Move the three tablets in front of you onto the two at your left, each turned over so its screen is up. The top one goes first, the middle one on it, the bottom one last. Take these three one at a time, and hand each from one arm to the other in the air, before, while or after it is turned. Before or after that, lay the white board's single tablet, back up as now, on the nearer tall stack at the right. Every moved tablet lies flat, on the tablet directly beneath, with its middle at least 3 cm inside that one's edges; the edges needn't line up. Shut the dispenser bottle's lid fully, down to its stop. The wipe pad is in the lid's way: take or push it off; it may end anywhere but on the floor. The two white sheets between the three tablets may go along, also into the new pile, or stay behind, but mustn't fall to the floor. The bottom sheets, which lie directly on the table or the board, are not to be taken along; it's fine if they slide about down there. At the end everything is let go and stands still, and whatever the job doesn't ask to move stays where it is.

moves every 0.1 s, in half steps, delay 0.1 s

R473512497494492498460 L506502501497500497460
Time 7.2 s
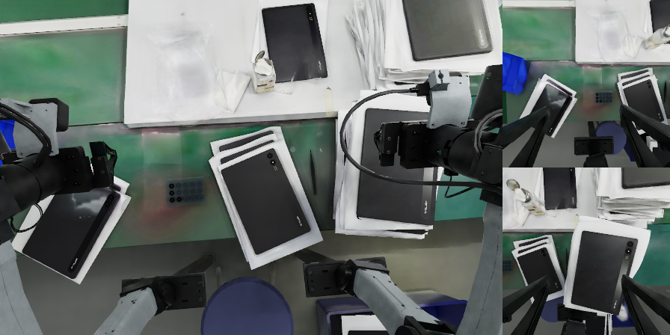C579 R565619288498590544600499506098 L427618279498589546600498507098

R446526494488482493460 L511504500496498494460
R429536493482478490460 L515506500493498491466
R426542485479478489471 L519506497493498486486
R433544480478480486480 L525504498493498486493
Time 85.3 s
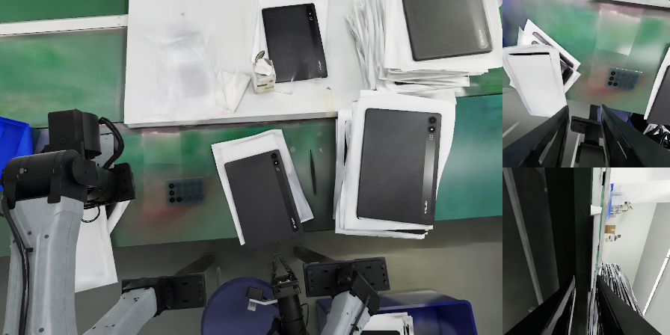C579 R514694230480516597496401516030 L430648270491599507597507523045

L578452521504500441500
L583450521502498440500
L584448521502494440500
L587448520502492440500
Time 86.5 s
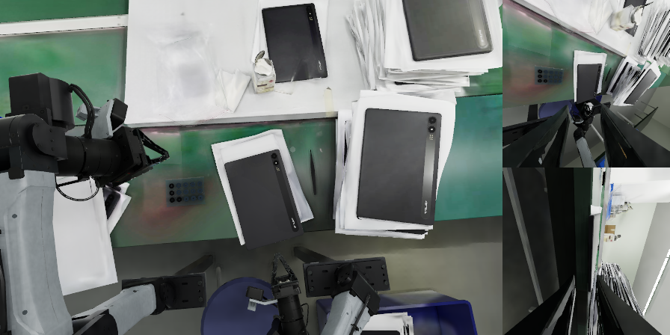C579 R514694230480516597496401516030 L454630280550585516579447530045

L513494501499502493500
L511494500501502494500
L511494500501502494500
L511494500
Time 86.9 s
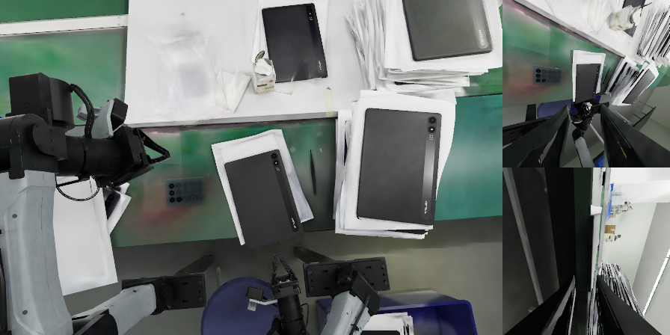C579 R514694230480516597496401516030 L455630280551584516579446530045

L510494502
L508494501
L509494500
L508494501
L511494500
L509494500
L508494501
L508494501
L509494500
L511494500
L509494500
L508494501
L508494501
L509494500
L511494500
L511494500
R495500515 L508494501
R491498531 L508494501
R486498542 L508494501
R482498542 L508494501
R477500529495492507500 L509494500
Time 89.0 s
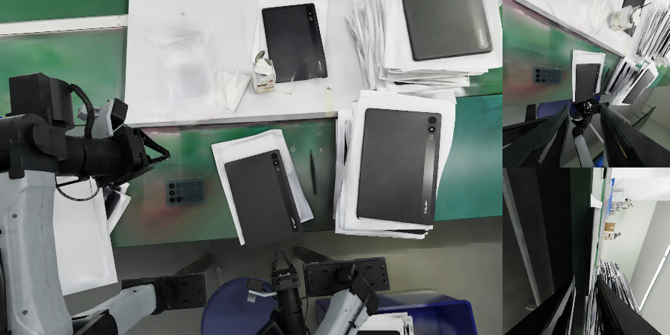C579 R515694237485515598492401514030 L455630280552584516578446530045

R472500519494490508500 L508496501
R473500512493490510500 L506498501
R473498512496490509500 L504498500
R476498509496492509500 L504498500
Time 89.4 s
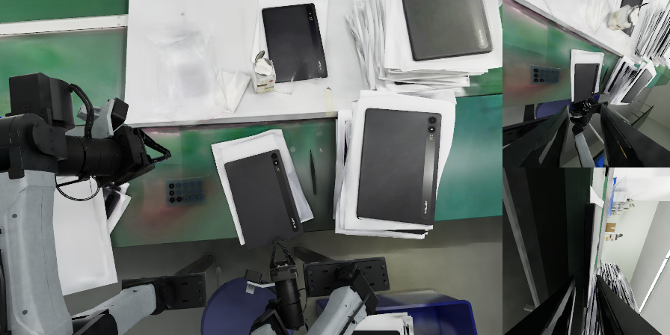C579 R514694240484516597492401515030 L455630280553583517578445530045

R478498510498492510500 L504498500
R478496510498492510500 L504498500
R480496511498492510500 L504498500
R481494505498494510500
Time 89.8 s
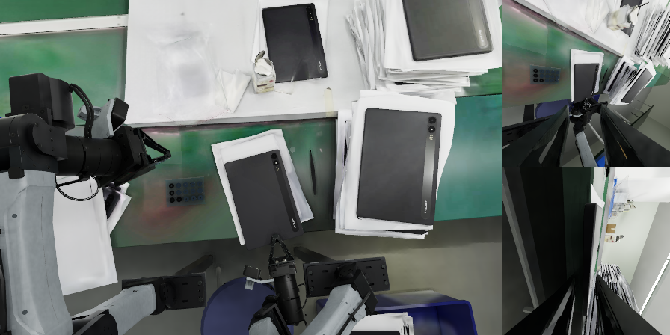C579 R514694243483517597492402515030 L456629280553583516578445530045

R478496499498494510500
R481496498498494510470
R483494499498494510470
R485494500500496509486
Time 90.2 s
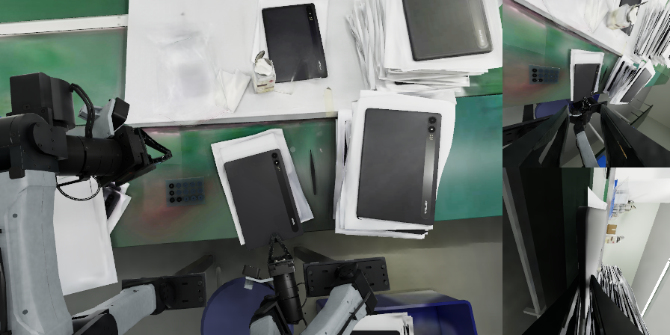C579 R513694243482517597492402516012 L456629280553583516578444530045

R488504497497498507491
R490504498498498506491
R490504498498498506491
R490504498498498506491
R490504498498498506491
R490504498498498506491
R490504498498498506491
R490504498498498506491
R490504498
R490504498
R490504498
R490504498
R488504497498498506491
R489476500498498506491
R488448503498500506491
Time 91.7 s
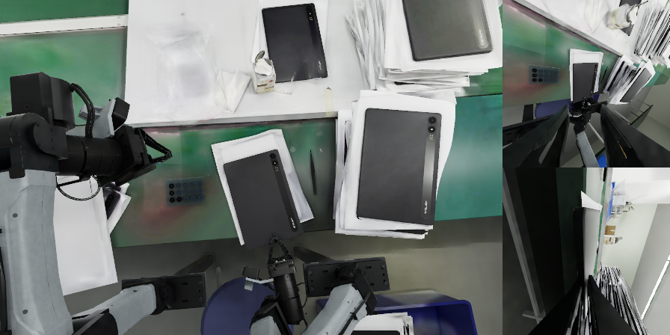C579 R512693243481516597494401515009 L456629280553583516578444530045

R482414507499500508491
R478390515501498507492
R472378520504498511493
R467374525506498516494
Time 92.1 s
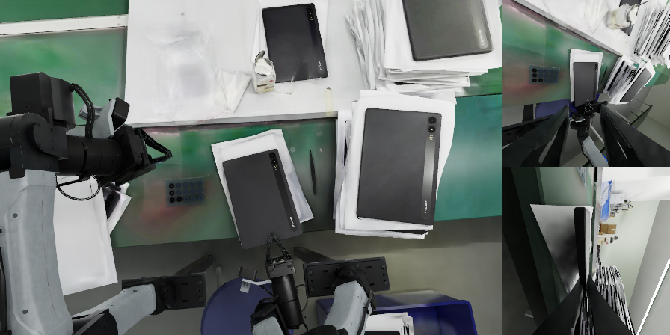C579 R510679244482518597499402518005 L456629280553583516578444530045

R458380526506498520495
R450378524514492519495
R440392522515490526495
R430404520516490538495
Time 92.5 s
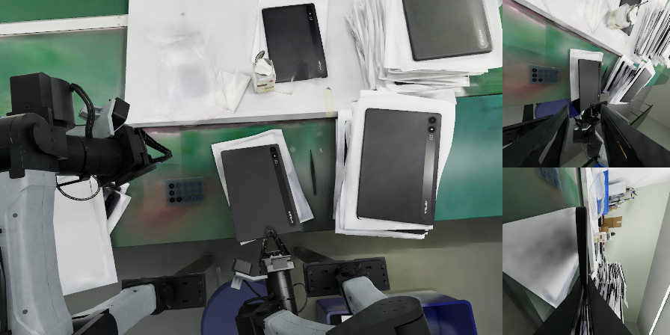C579 R507669248485524596510404526005 L456629280553583516578444530045

R425414518519492547495
R427418518520496554495
R426414520518502564495
R428406521515508572495
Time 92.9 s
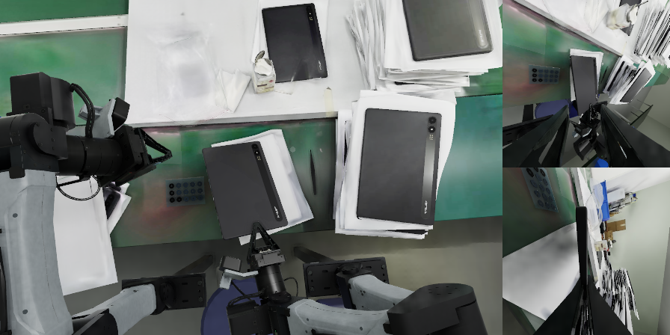C579 R499666250477526594519407531005 L456629280553583516578444530045

R430400522509512580495
R434398522504514587495
R441404520502516586495
R448412519500516581495
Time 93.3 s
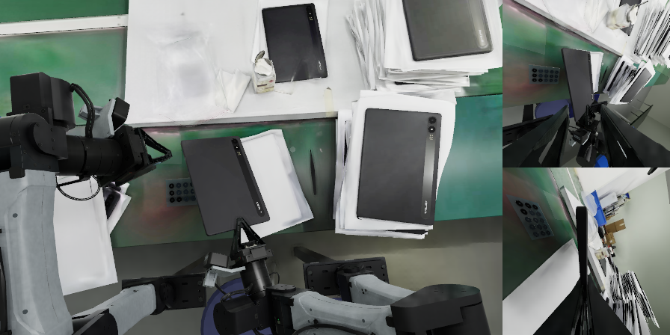C579 R490661253472522593538413532005 L456629280553583516578444530045

R452416516501516574495
R462416512502514566495
R465416511502514566495
R469418511501514564495
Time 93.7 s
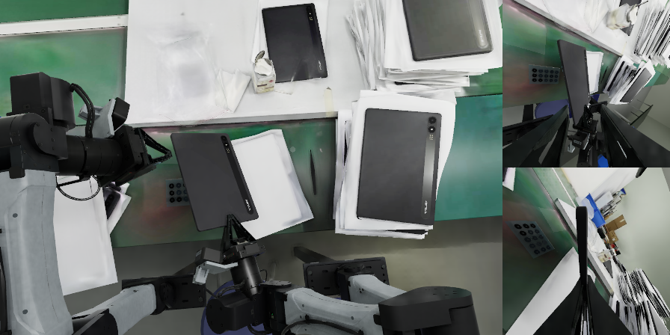C579 R485659254470520593550420533005 L456629280553583516578444530045

R470420513500514561495
R468418512499514563495
R469418511500514565495
R469420511500514565495
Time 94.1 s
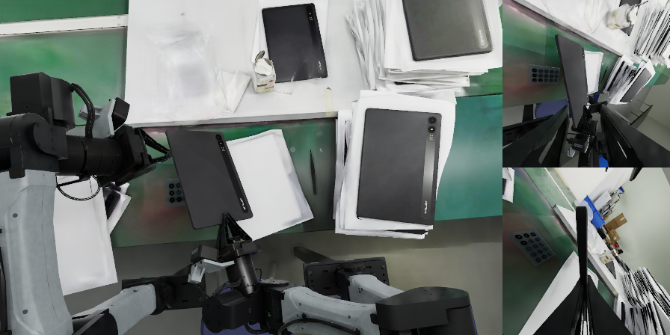C579 R482658255470519593556424534005 L456629280553583516578444530045

R476424509500514561495
R481424509500512556495
R483424508500512555495
R486426507502512551495
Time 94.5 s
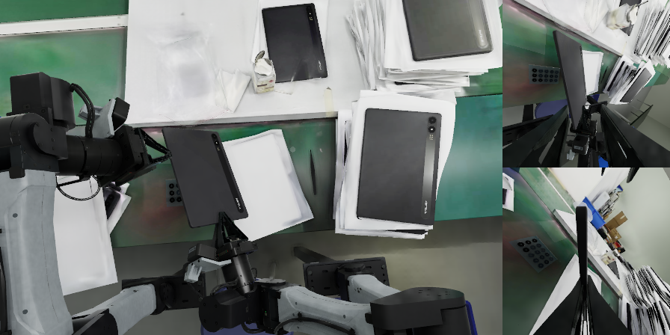C579 R481657256469519593560428534005 L456629280553583516578444530045

R486424507502512551495
R486424507502514551495
R486424507502514551495
R488424508503514549495
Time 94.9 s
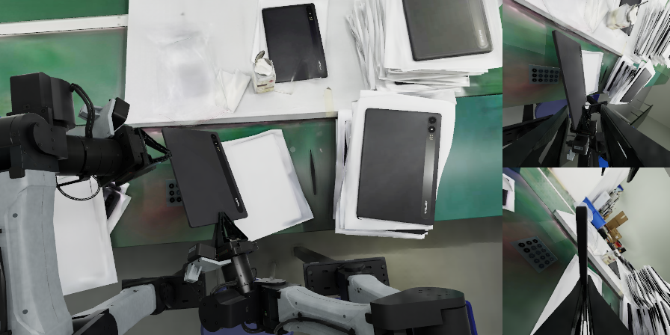C579 R480657256469519593561429535005 L456629280553583516578444530045

R491428507504512547495
R491430507504512545495
R491430507504512545495
R492430508504512545495
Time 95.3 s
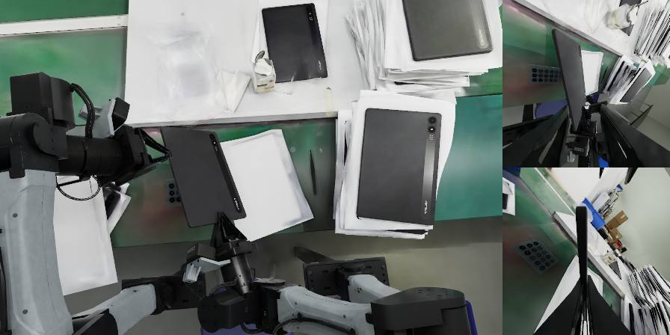C579 R480656256469518593562430535005 L456629280553583516578444530045

R492432508502512545495
R492432508503514543495
R494434508503514543495
R494434508503514543495
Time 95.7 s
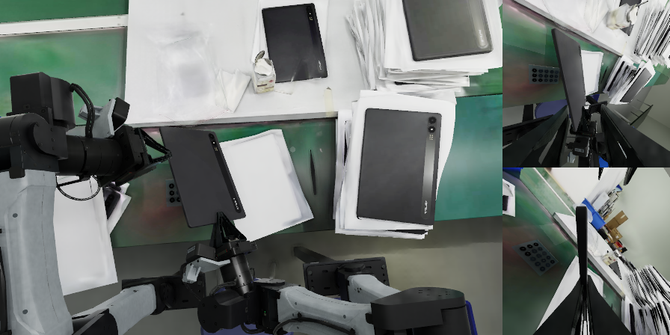C579 R480656256469518593562430535005 L456629280553583516578444530045

R492432508503512543495
R492432508503512543495
R492432508503514543495
R492432508503514543495
R492432508503512543495
R492432508504512545495
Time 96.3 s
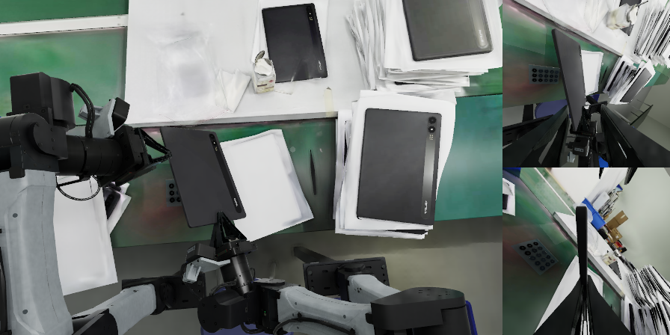C579 R480656256469519593562430535005 L456629280553583516578444530045

R492432508504512545495
R492432508504514545495
R494434508503514543495
R494434508503514543495
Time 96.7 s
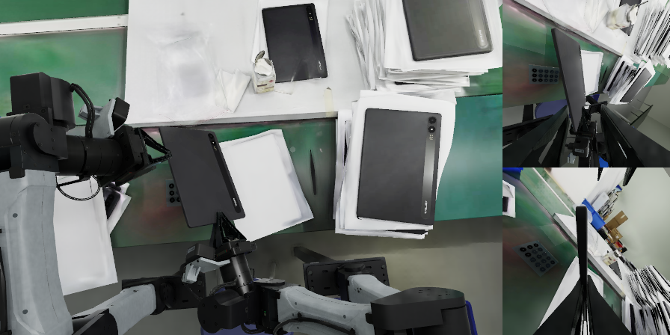C579 R480656256468518593563430535005 L456629280553583516578444530045

R494434508503514543495
R494434508503514543495 L508520501499500497495
R494434508503514543495 L514540502498498495495
R494434508503514543495 L521560502500498491500
R494434508503514543495 L522558505502496490500
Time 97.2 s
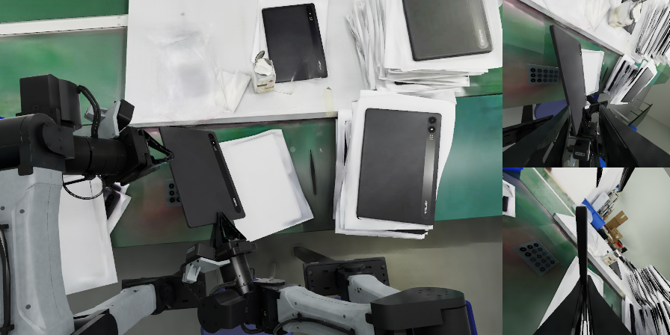C579 R480656256469518593563430535005 L457634280554583514577444531041

R494434508503514543495 L518534510508496492500
R495436507504512541495 L517520512509496493500
R498442506504512537495 L515518511509496493500
R502452505504510532495 L514522504507496494500
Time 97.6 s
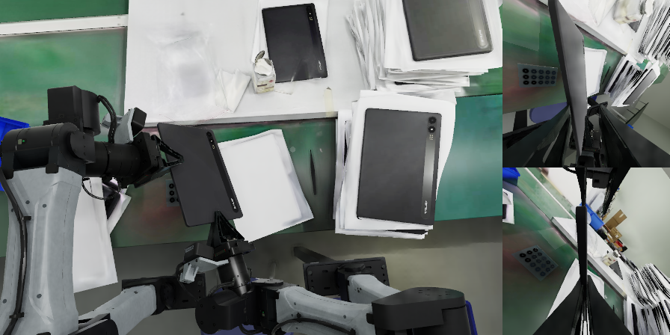C579 R479654256469517594566433534005 L460641281557581514575442532041

R499452502504508532495 L515526500502498494500
R497452501504508532495 L512522498
R497458501503506528495 L510512502
R498462499502506525495 L510512502
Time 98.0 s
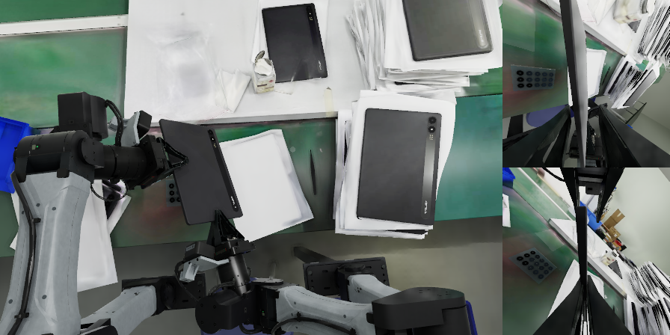C579 R479653257471515594569435532005 L461644281558580515574440531041

R498464499500504524495 L513516499
R498466499501504522495 L516516498
R500466500502504520495 L512510498
R500468500502504520495 L507504499503498499460
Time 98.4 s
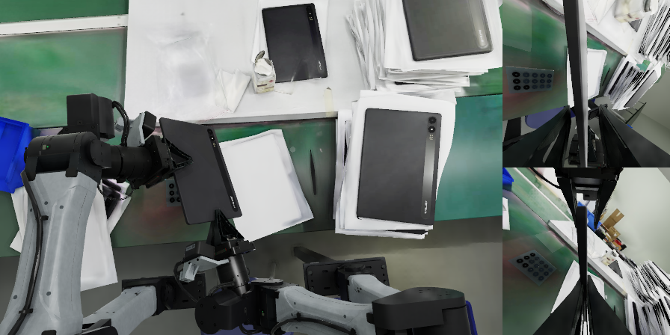C579 R479652257471514595571436531005 L463646281558580515574440531041

R500468500502504520495 L503500499503496499460
R498466499502504520495 L502500496503498499483
R496470498502502516495 L498502495
R496470498503502514495 L499504493
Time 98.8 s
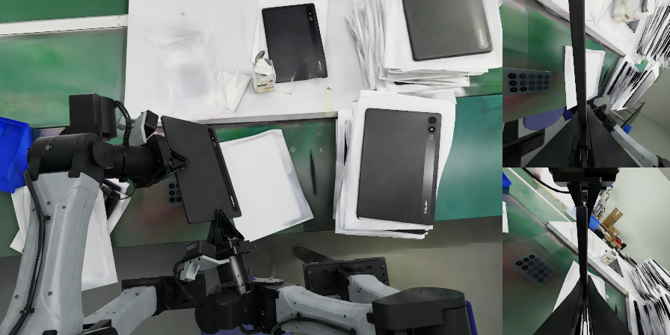C579 R479652257472514595573439531005 L464646282559579516573439531005

R496470498503502514495 L499504493
R497470497503500512495 L499504493
R496470498503500512495 L499504493
R496470498503500512495 L499504493
R496470498503502512495 L498504495
R497470497503500514495 L498504495
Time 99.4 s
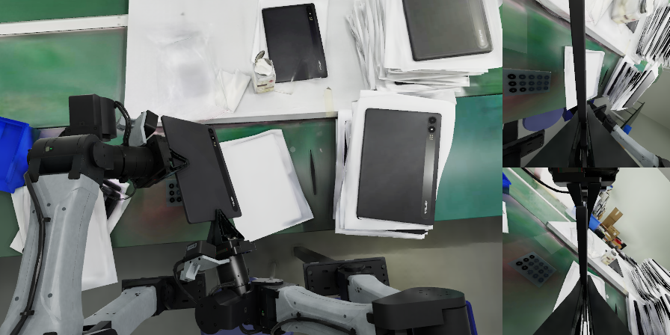C579 R479651257472514595573439531005 L464646282559579517573439530005

R496470498503500514495 L498504495
R496470498503500514495 L498504495
R496470498503500514495 L498504495
R496470498503500514495 L498504495
R496470498503500514495 L498504495
R496472498501500513495 L498504495
R496474498501500513495 L498506495
R496474498501500513495 L499508493
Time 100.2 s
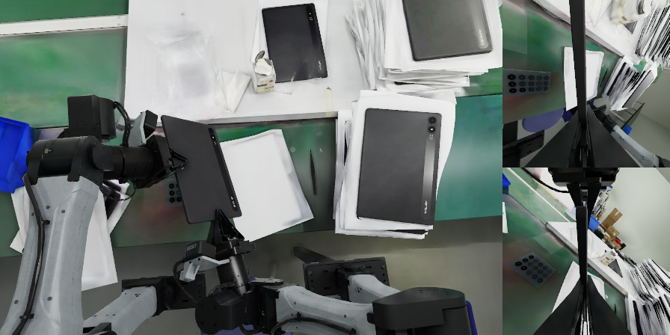C579 R479651257472513595573438530005 L464645282560578517573438530005

R496474498501500513495 L496508494
R496474498501500513540 L496508494
R496476498501500513540 L496508494
R494482498500500511533 L498504495
R495508496497496501506 L506492502
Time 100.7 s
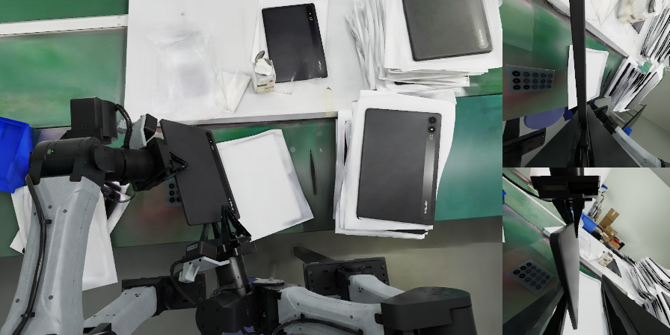C579 R480646257474510596578443527046 L463648281557580516574441534005

R495512496 L505492504504502495496
R495516496497494497500 L505490504504502495496
R494516498497494497500 L505490504504502495496
R494516498497494497500 L505490504504502495496
R505520467496494498500 L508482506508504492496
R514524438494496498500 L514474508511504490496
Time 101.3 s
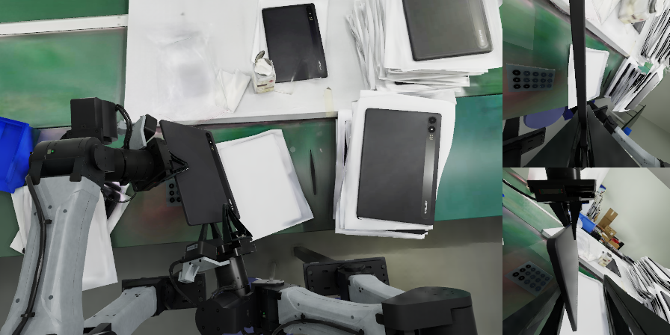C579 R480646257474509596578444527049 L463648280557581515573441534005

R520526428494496498500 L515470511514504488496
R531534448486502492460 L501458507515508500496
R550550476480508487460 L488448502519510512496
R563554510468516484469 L471448496516512529496
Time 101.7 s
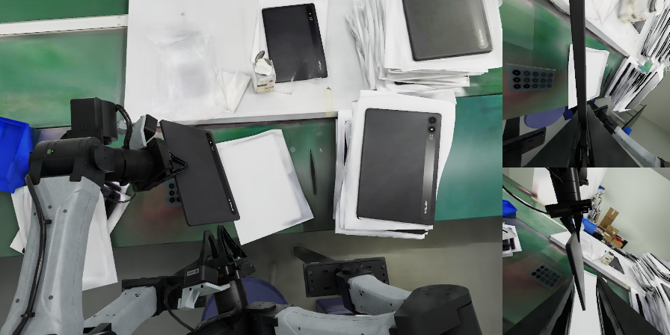C579 R479641247473510596584453528009 L462646280556582516575442532005

R571558533460520483490 L456456490513514540496
R576554555448520484500 L447468481508514547496
R580550567442520488500 L440476476504514552496
R574536560439514495500 L435478474500512555496
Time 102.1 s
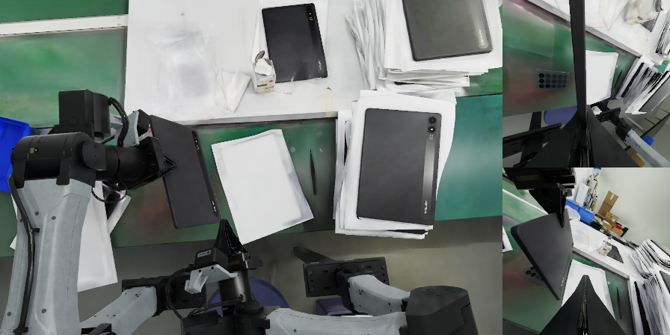C579 R487642256484524596588460525000 L455643279538591514587459527005

R561528550438508502500 L432476475501512557496
R552522542441498505500 L428476475501512557496
R546518535443492510500 L425476476501510557496
R528528512455486502500 L442476484503508543496
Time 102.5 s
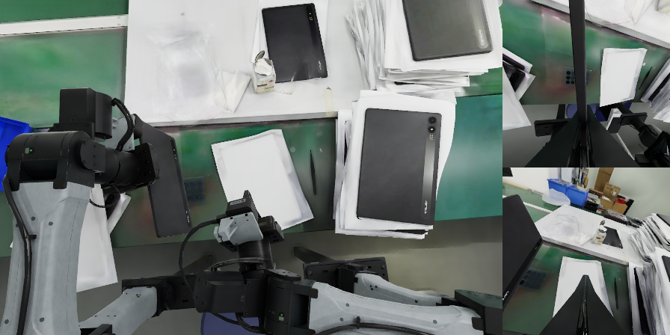C579 R497637266489540591595477522000 L448643275517598510595481523005

R517520512458482506500 L439476485503506543496
R513516516459478509500 L435478483504506547496
R511518516464480508500 L443478486504504541496
R500518526466478507500 L434480482502502545496
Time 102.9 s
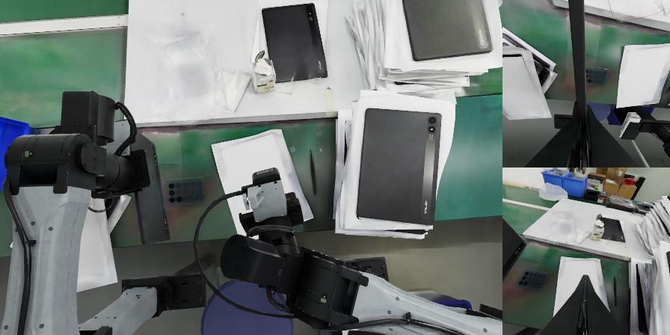C579 R506631275485551585597491522000 L440642273497600508598502521005

R482528536468472504500 L427486477499500548496
R477538538470472500500 L431490479496502544496
R468546545468472497500 L430492476495500546496
R454552550469468495500 L429490478495500546496
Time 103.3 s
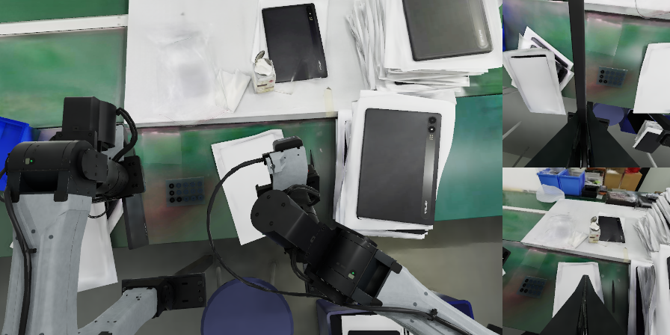C579 R509629282482555582597497524000 L434642270483598506597515521005

R450554561467468495500 L424490478496500549496
R457552538473472497500 L438486486500500541496
R454550537473472497500 L436484487501500542496
R456550542472474499500 L433482488501500544496
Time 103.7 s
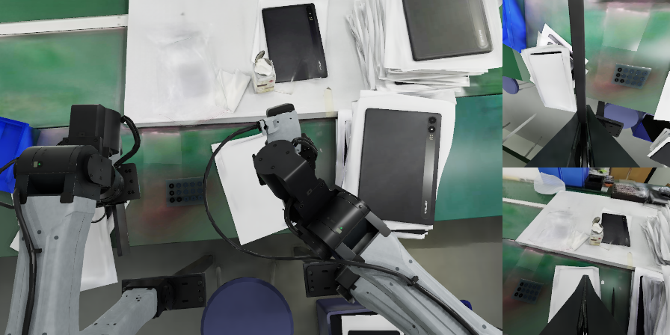C579 R507632294480561576596496529000 L428644267470595502593529520005

R456554562470474498500 L427482483498500549496
R465558546473478497500 L434480487499500543496
R462560542473476497500 L432480486500500546496
R459556545472476499500 L428480486499498548496
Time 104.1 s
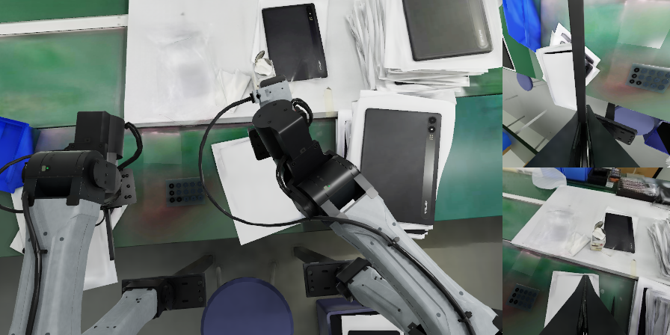C579 R505633305479566572595496532000 L423645265458591500589541519005

R458556562470476498500 L420482483498498554496
R468562543470480498500 L429478487499498548496
R469572537467478496500 L428480486497498551496
R470576535465478496500 L425482487498498554496
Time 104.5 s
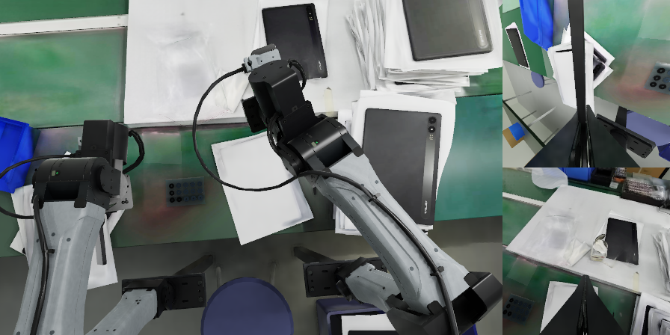C579 R502634318477568570593495536000 L417648263447585498583552518005

R467576551465478496500 L420486483499498558496
R471594551465480496500 L413490480496496566496
R474608541464480498500 L408490480498496571496
R475602518466482498500 L420480487498498565496
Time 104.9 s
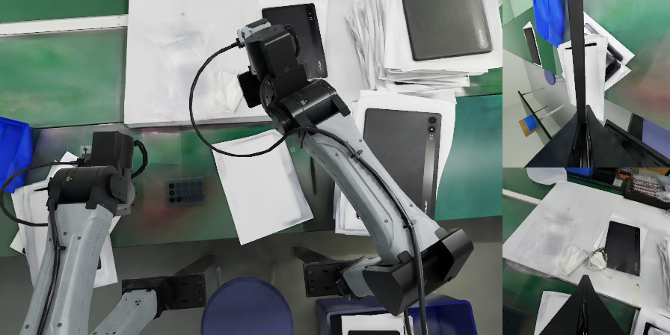C579 R501637332477572565592494539000 L410654259433574493572567516005

R475598507470484500500 L422476490500498565496
R476590500472484503500 L424470493502498566496
R476588500474486504500 L425472492500498565496
R479580498476488505500 L440464493500498556496
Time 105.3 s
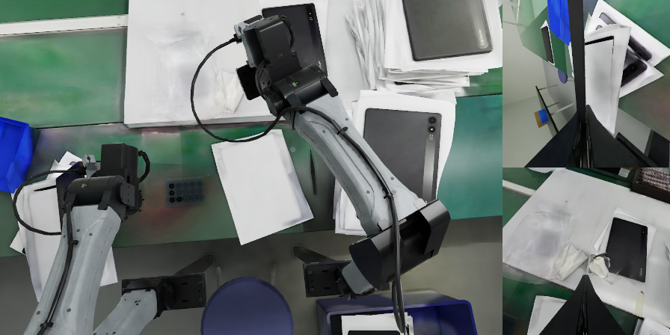C579 R500643336477575562591494541000 L404658256423563492562577516005

R478574495478488506500 L444458498500498555496
R476566490480488506500 L448456499499498552496
R476562490482488507500 L450460494497496551496
R478566490480488506500 L454460491494496550496
